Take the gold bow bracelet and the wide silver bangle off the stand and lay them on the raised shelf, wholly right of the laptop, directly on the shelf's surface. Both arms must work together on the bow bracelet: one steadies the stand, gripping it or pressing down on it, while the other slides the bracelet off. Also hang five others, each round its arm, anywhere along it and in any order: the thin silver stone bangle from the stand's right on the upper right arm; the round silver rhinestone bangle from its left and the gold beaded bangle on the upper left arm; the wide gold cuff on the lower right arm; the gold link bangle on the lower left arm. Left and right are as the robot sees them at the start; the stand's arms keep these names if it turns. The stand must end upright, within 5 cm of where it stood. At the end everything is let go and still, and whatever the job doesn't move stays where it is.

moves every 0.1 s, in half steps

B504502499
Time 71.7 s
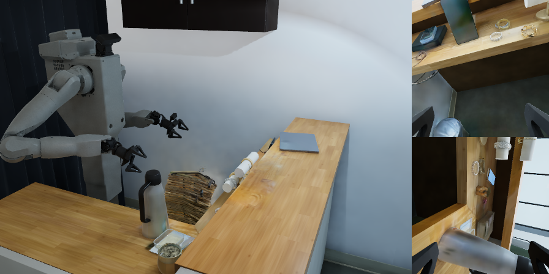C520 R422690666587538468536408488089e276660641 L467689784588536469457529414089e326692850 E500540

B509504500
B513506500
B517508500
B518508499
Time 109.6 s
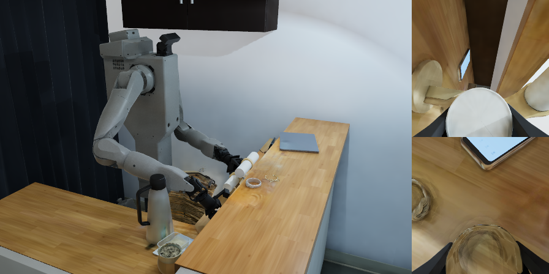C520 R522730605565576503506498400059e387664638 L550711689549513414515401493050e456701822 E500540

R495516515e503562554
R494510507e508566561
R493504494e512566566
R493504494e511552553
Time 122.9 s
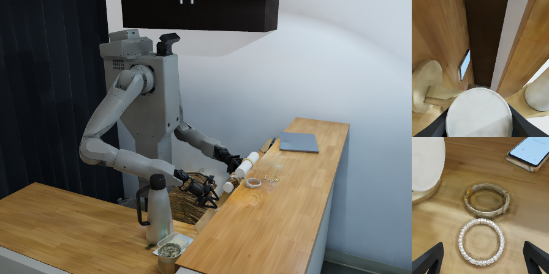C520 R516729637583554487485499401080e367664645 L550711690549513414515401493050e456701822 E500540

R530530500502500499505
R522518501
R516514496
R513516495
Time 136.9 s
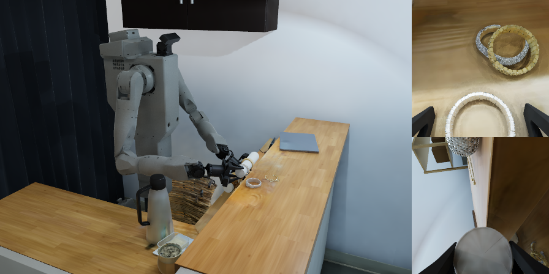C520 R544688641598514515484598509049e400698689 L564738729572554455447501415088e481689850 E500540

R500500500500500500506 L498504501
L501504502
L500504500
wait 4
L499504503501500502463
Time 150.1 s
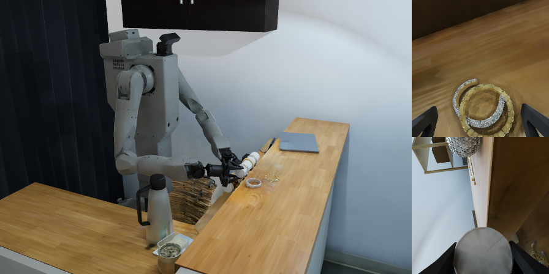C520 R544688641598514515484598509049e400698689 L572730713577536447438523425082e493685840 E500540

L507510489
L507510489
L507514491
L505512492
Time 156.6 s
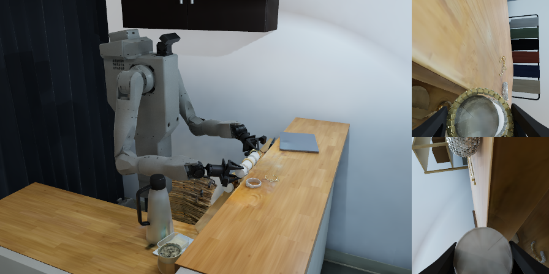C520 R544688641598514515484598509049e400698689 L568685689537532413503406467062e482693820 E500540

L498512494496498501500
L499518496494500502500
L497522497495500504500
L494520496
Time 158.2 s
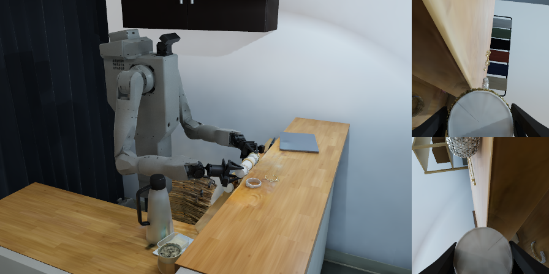C520 R544688641598514514484598509049e400698689 L564687682535513407514401492062e475696814 E500540

L497506499
L500506500
L500506500
L500504500
L500504500
L500504500
hold
L500504500500500500518
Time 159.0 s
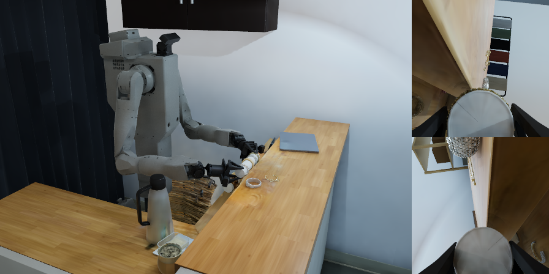C520 R544688641598514514484598509049e400698689 L564688682535513407514401492064e475696813 E500540

L500506500500500500518
L497504499500502500511
L497498499
L497496499
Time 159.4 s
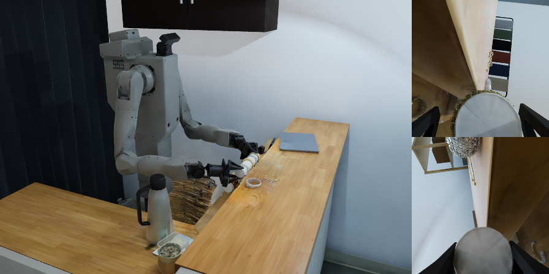C520 R544688641598514514484598509049e400698689 L565689682535514407514401491078e475696813 E500540

L498496501
L497496499
L497496499
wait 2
L510498522
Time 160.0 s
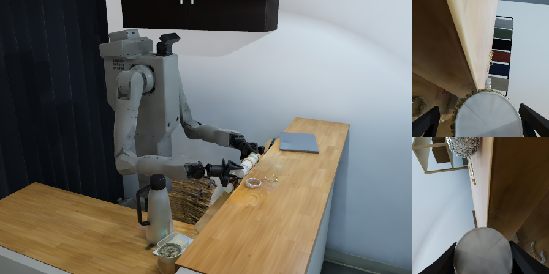C520 R544688641598514514484598509049e400698689 L564689682534513407514401491078e475696815 E500540

L521496545
L519496570510494486500
L513502587521488471500
L486516571531488463500
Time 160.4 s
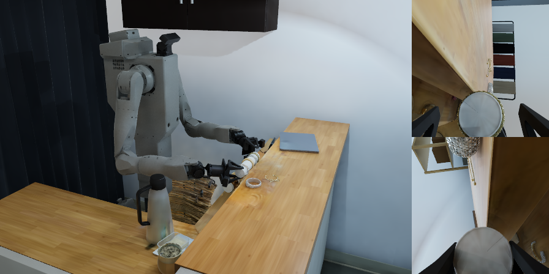C520 R544688641598514514484598509049e400698689 L567687694541516410501402483078e475696824 E500540

L468532552537490461500
L458540537538492460500
L455538529538492460500
L456542525539494462500
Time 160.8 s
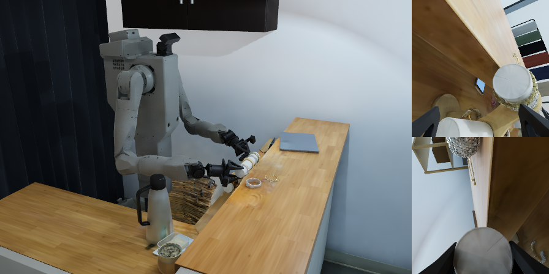C520 R544688641598514514484598509049e400698689 L559695700552527419475414455078e473695836 E500540

L455544523542496465500
L456550520545496466500
L456550514543498467500
L457554510545500471500
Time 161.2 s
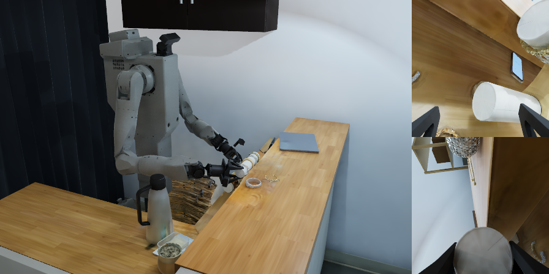C520 R544688641598514514484598509049e400698689 L548707704562538431459441430078e473694841 E500540

L460554508546500470500
L463554503548502474500
L463558499547504478500
L473556497541504483500
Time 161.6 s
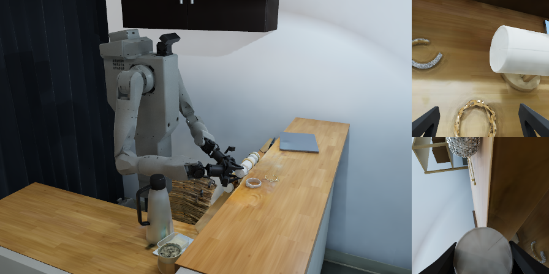C520 R544688641598514514484598509049e400698689 L540720705568549445450477417078e474694840 E500540

L478546491535504485500e480514469
L485536493528504490500e469516469
L480536492521502494500
L481530494515502499500
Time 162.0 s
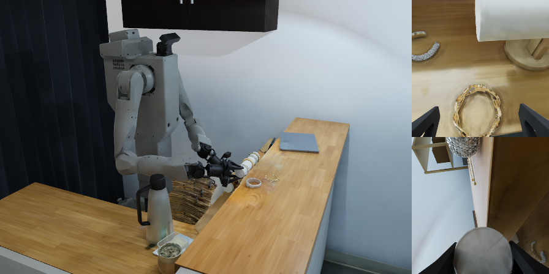C520 R544688641598514514484598509049e400698689 L536727704570553453446496416078e471696835 E500540

L491520499510502498500e470512483
L502506499e472510489
L496504500
L485508495
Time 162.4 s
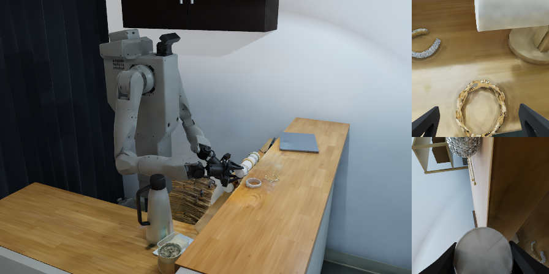C520 R544688641598514514484598509049e400698689 L536728704571554455446501416078e468697833 E500540

L496504500
hold
hold
L508516493500500500511
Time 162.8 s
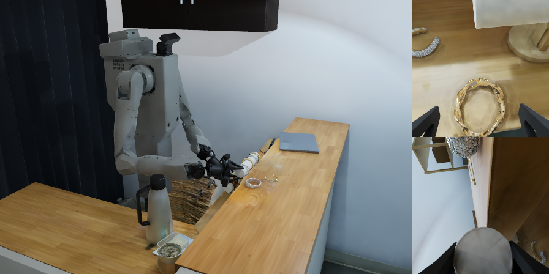C520 R544688641598514514484598509049e400698689 L536729704571554455446500416080e468697833 E500540

L515530488500500500511
L519532489500498500506e482508475
L517522489e476510475
L509520490
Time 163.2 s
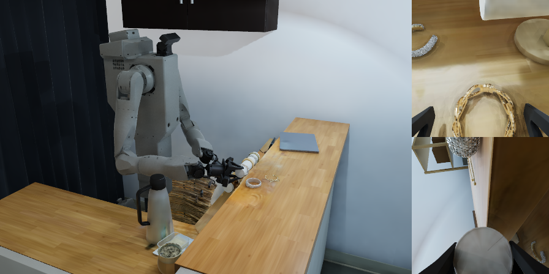C520 R544688641598514514484598509049e400698689 L540734702571554455447500415088e466698829 E500540

L500520489
L505516496
L509510495e482506485
L511510494e479506482
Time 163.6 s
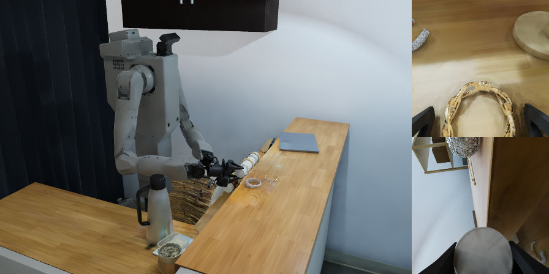C520 R544688641598514514484598509049e400698689 L541737701571554455447500415088e464699827 E500540

L504512492
L497514493
L500508500
L500506500
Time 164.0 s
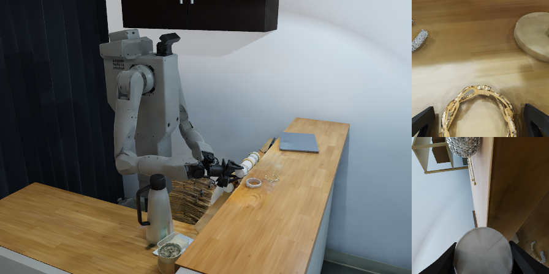C520 R544688641598514514484598509049e400698689 L542738701571554455447500415088e463699825 E500540

L500504500
L501504502
L500504500
L500506500
L500504500
L500504500
L501506502500500500468
L500506500500500500468
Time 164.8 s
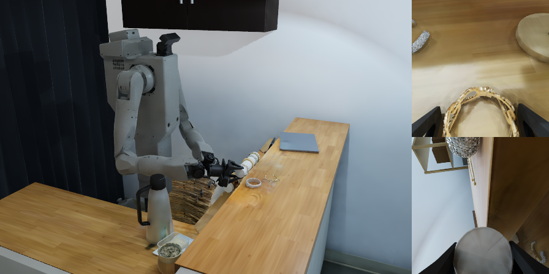C520 R544688641598514514484598509049e400698689 L543738701572553456447501415068e463699825 E500540

L496506500501502502481
L493506498501502502495
L493506498501502502494
L493506498501502502494
L495504498501502502504
L493504498
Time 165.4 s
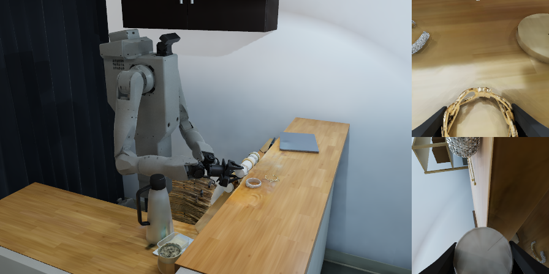C520 R544688641598514514484598509049e400698689 L543738701572553455447501415062e463699825 E500540

L495504498
L495504498
L487488505499500503500
L479472512497500503500
L492458524481494507500
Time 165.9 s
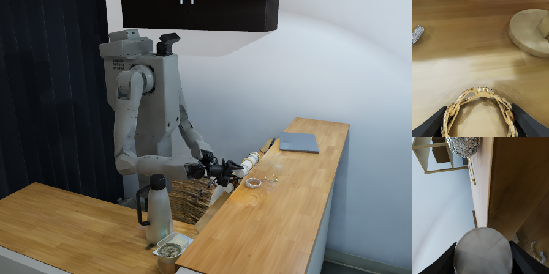C520 R544688641598514514484598509049e400698689 L538737701569556453446496416062e461700827 E500540

L517446534465488509506e459506532
L542442538454482513500e459506528
L541448536451482518500
L534454523451486523500
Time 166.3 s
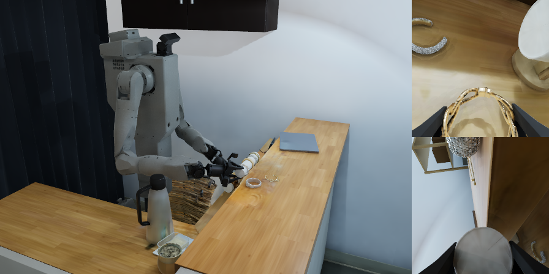C520 R544688641598514514484598509049e400698689 L544728707566548442457462418062e455700832 E500540

L539452520451484523500
L544452514451484524500
L539450502450488527500
L535450491451490529500
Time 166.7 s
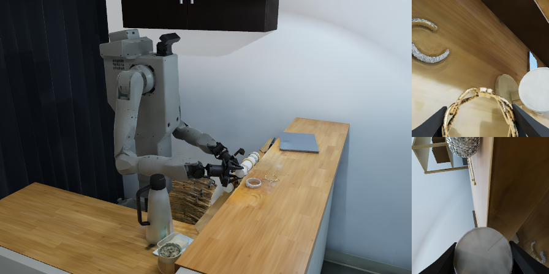C520 R544688641598514514484598509049e400698689 L551720708561540432475428436062e450701830 E500540

L536450489454490530500
L534458481460492530500
L526464478466494528500
L520468473472496521500
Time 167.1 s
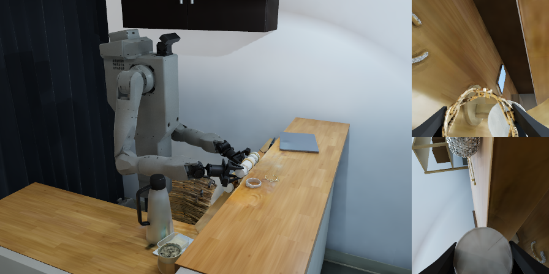C520 R544688641598514514484598509049e400698689 L556714705556532424496409458062e448702822 E500540

L517468470477496517500
L512474474487496511500
L511478477493498505500
L508486488
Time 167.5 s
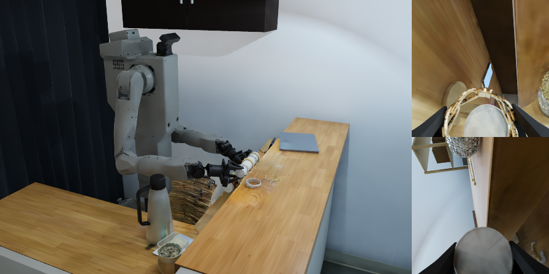C520 R544688641598514514484598509049e400698689 L556711699554529421504405468062e447702816 E500540

L511490500
L510490505
L510490505
L510492505
L508492505
L508494504
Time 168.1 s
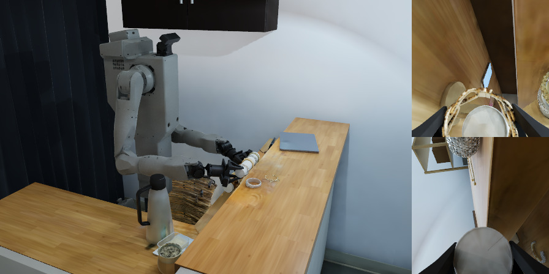C520 R544688641598514514484598509049e400698689 L557711699553529421504405468062e447702815 E500540

L505496502
L505496502
L503498501
hold
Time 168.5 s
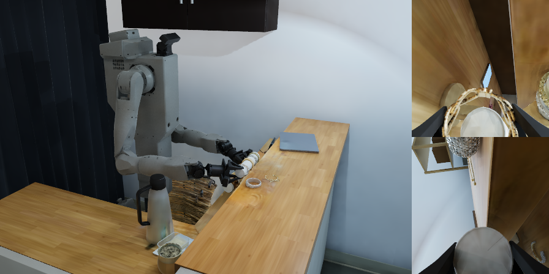C520 R544688641598514514484598509049e400698689 L557710699554529421503406467062e447702815 E500540

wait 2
L497496497
L495494493
L493490488
L494492489
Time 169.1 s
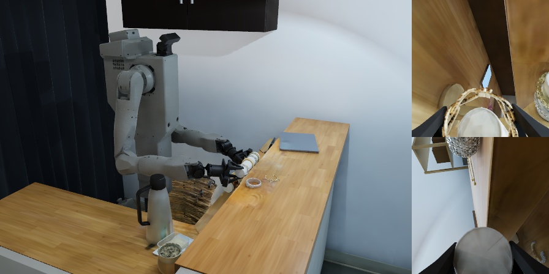C520 R544688641598514514484598509049e400698689 L557709699554529421503406467062e447702814 E500540

L493496486
L493500486
L492502484e510500503
L493502486e510500505
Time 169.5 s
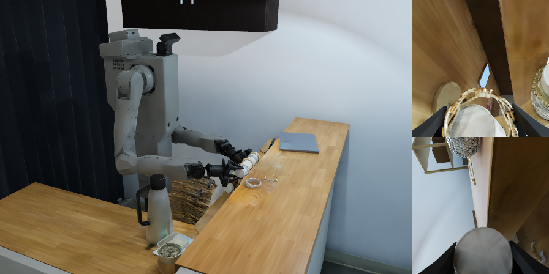C520 R544688641598514514484598509049e400698689 L555708695555529421503405468062e447702813 E500540

L494508489497500503500
L499516496495500504500
L497520497493500505500
L496520495493500505500
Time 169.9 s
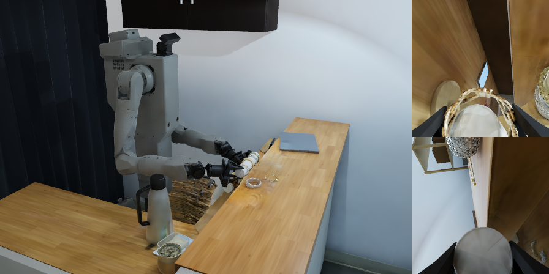C520 R544688641598514514484598509049e400698689 L556710695554527420504405470062e448702813 E500540

L494514496495500504500e503500507
L491510493488500507500e500500506
L489508489480502510500
L491506488476502511500
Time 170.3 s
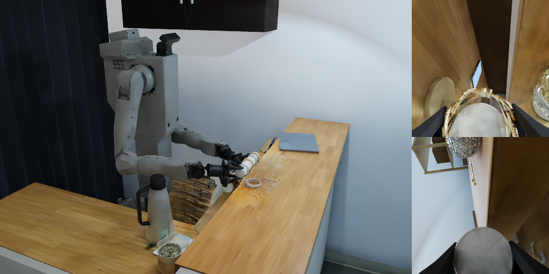C520 R544688641598514514484598509049e400698689 L555711693553521418509402481062e448702813 E500540

L491506486483500511500
L487506481486500509500
L487504481486502507500e501500497
L488502485488502507500e507500506
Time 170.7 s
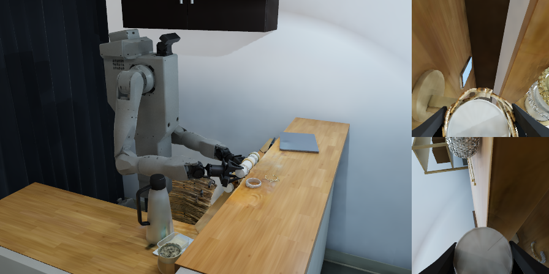C520 R544688641598514514484598509049e400698689 L553711690552515416515401491062e446702811 E500540

L491504488
L497502491
L495500487
L493502486
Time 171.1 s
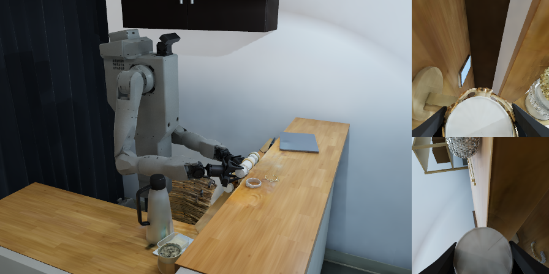C520 R544688641598514514484598509049e400698689 L553711689552515416516402492062e447702811 E500540

L489500483e512500504
L489500483e513500506
L494500489
L504502500
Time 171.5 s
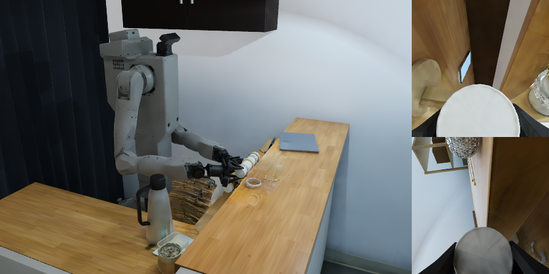C520 R544688641598514514484598509049e400698689 L550711685551515416516402492062e448702811 E500540

hold
hold
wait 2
R500500500500500500529 L500502500500500500518
R500498500500500500529 L500502500500500500518
